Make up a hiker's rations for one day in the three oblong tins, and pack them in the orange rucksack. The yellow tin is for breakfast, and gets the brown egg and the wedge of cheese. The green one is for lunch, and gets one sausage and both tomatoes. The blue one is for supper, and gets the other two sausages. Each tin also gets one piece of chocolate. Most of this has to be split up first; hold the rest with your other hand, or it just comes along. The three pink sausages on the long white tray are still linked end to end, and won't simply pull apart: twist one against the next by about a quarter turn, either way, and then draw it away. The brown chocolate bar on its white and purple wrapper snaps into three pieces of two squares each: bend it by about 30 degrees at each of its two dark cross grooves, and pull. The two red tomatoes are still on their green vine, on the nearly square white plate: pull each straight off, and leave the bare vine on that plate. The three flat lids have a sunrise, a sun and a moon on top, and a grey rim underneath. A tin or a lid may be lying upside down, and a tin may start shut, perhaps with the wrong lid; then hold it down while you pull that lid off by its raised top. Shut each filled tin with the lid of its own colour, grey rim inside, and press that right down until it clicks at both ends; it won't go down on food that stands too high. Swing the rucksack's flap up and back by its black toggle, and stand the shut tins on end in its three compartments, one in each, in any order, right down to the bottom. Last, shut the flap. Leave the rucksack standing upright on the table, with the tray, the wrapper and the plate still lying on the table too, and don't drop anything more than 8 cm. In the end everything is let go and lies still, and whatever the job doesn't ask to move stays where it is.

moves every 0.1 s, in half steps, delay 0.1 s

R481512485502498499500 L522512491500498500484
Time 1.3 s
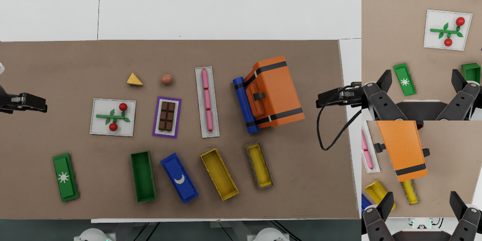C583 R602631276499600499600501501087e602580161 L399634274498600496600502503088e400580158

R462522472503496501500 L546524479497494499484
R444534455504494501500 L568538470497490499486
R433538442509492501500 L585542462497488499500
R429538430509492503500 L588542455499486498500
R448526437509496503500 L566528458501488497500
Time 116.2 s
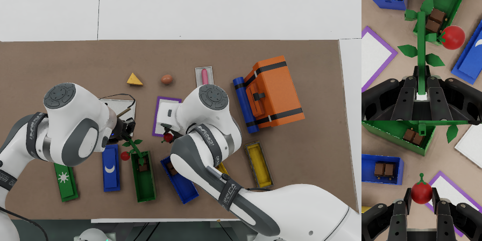C583 R490686258464590476443500582035e587592184 L451686257515597479418500443012e406582164

L503502501
L503502501
L503502501
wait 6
R498502475503504495490 L502500506501490502490
R498500448505510490490 L503498510501482504490
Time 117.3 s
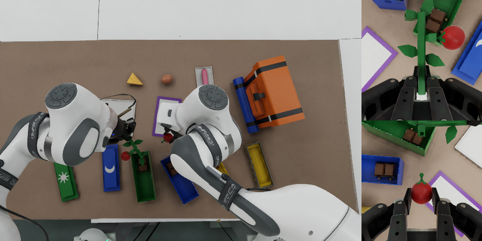C583 R490687257465590476443500582035e587592183 L451687257515597478418500443012e406582164

R490498423508516485490 L502498512502474506490
R486492406511518482490 L502500512502470508490
R488488399512520479490 L503500510502468508490
R499486425512516484490 L504500505502476506490
R498490429512516484490 L503500503502474506490
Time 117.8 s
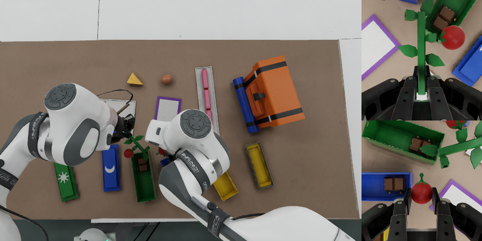C583 R484688244471594480451503587035e585588177 L451686260515597482428498431012e406582164

R492494431512518484490 L501502502502472506490
R484498423513520481490 L501502502502468506490
R484498436510516486490 L500502500502474506490
R480500433510516486490 L501500497502474506490
R480502433512516484490 L502498499502472506490
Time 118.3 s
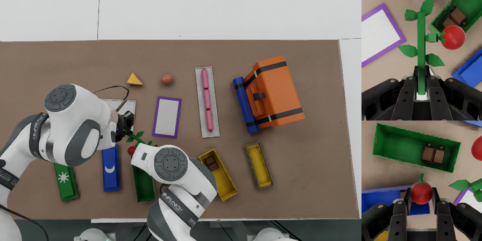C583 R480689230480597487461504592035e582585169 L452687262515598485440497420012e406582164

R477506428511518482490 L502498499504468505490
R480504439510516486490 L501498497504474505490
R478512438508516487490 L501498496504472505490
R480522439508516485490 L501496496502470506490
R477532434509518482490 L501494496504466507490
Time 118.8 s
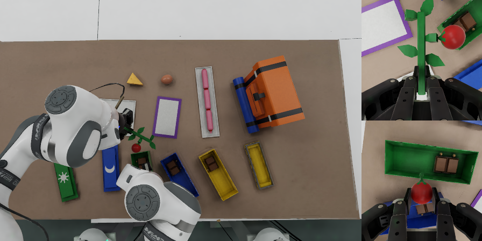C583 R474691217489599495471502596035e579585165 L452687264515598489455497411012e406582164

R473548437507518481490 L499494498504458507490
R472558446505516484490 L499494498504454507490
R481548468501512489490 L498492494504464505490
R489530491498506494490 L498492494504462505490
R492510509 L498490494506456504490
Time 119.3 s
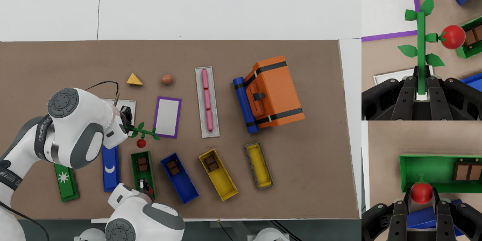C583 R470699205498600500481499598035e574587165 L453688266515599494478497403012e406582164

R493498517 L497490497506450504490
R492494515 L497490497508448504490
R493494511 L497488497507446502490
R494498508 L497488497507446502490
R497500503 L494488496507444502490
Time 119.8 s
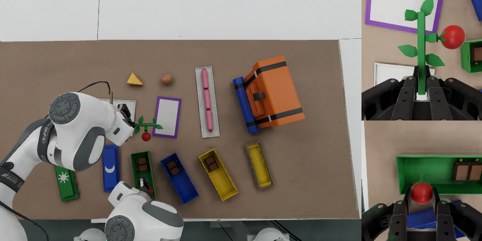C583 R470700206498600500482499598035e573587166 L454688269514599501509499400012e407582163

L494488496506444500490
L494488496506444500490
L494488496506446498490
L495488497506446498490
L495488497506444498490
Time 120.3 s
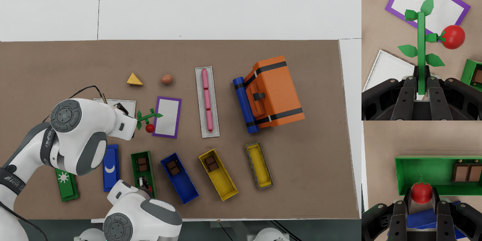C583 R469700206499600499482500598035e572588167 L455688272514599508542501409012e407581162

L495488497506444498490
L495488497507444496490
L495488497506446494490
L495488497506446494490
L495488497506446494490
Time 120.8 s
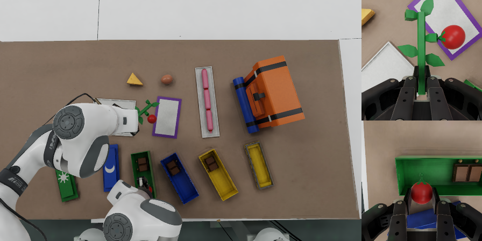C583 R469700206499600499482500598035e572588167 L455688275513598515571501429012e407581161

L496488499506446494490
L495488497506452494490
L495488497506460494490
L493488492505474496490
L492488488504484499490
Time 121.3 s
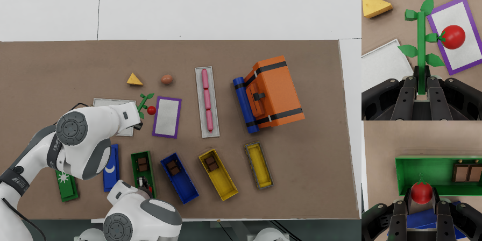C583 R469700206499600499482500598035e572588167 L456688278513597522588499452012e407581161

L491488486503490501490
L491488486503494501490
L491488486
L493488485
L491490486
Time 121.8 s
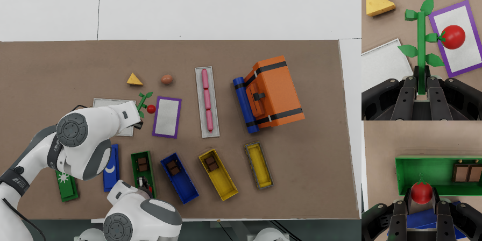C583 R469700206499600499482500598035e572588167 L456688278512597523590499456012e407581161

L492492488
L494496494
L495498497
hold
L501504504
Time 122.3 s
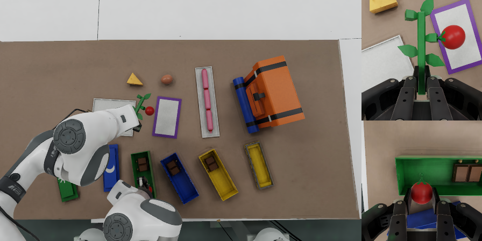C583 R469700206499600499482500598035e572588167 L455686276511596524590500457012e407580158

L504504505
L504504505
L504502505
L504504505
L504504505
L504502505
L504502505
L502502506
L502502506
L502502506
L501500504
L501500504
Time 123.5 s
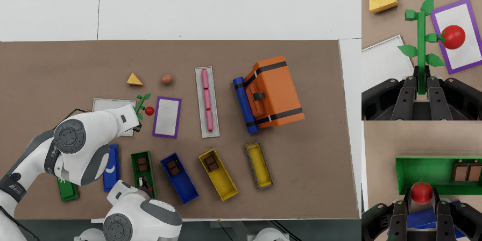C583 R469700207499600500482500598035e572588167 L455687276511596524590500457012e407580158

hold
hold
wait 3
R498508501
R496514501499502498490
R496526501
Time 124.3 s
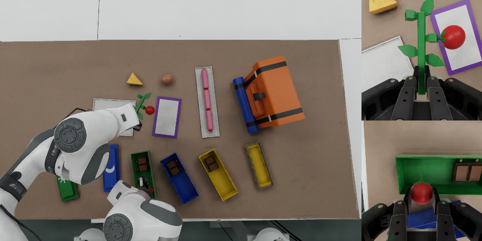C583 R470700206499600500482500598035e573588167 L455687277512596524590500457012e407580158

R494536500
R489546499
R485552500
R480546502
R480548502
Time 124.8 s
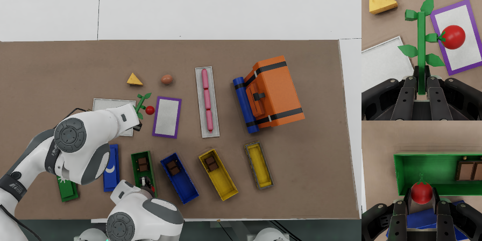C583 R472703206501600500481501598035e572588168 L455687277512596524590500457012e407580158

R480548502
R478546503
R478542503501504504490
R478540503501504504490
R477538501501504504490
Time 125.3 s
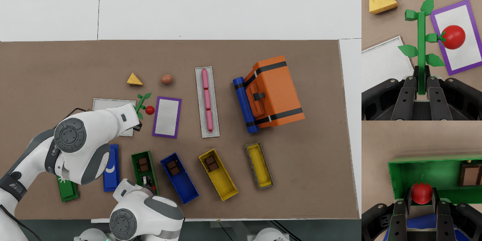C583 R472708206501600499481501598035e571590169 L455687277512596524590500457012e407580158

R477536501
R477532501
R477526501
R477522501
R477520501
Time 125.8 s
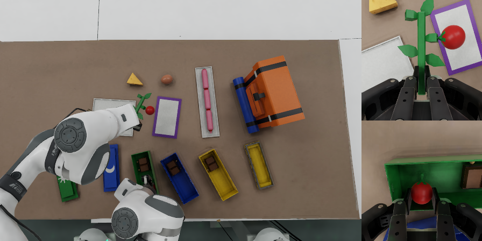C583 R472711206501600499481501598035e570590170 L455687276511596524590500457012e407580158

R477520501
R477520501
R479520500
R484514503
R489506504
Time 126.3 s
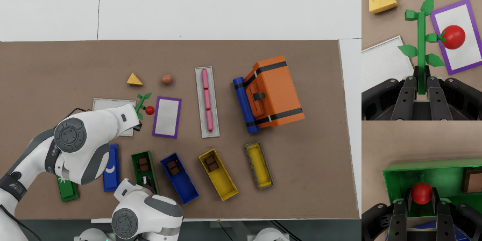C583 R470713206500600500482500598035e569591171 L455687276511596524590500457012e407580158

R491502505
R493502504
R495502504
R496502501
hold
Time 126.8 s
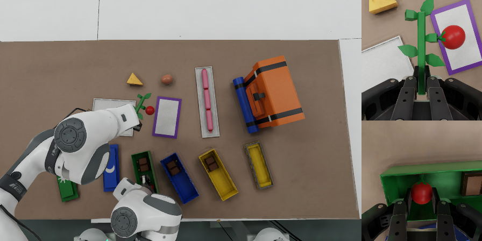C583 R469713207499600500483500598035e569592172 L455687276511596524590500457012e407580158

hold
hold
hold
R502502499499500498514
R502502499499500498512
R502502499499500498512
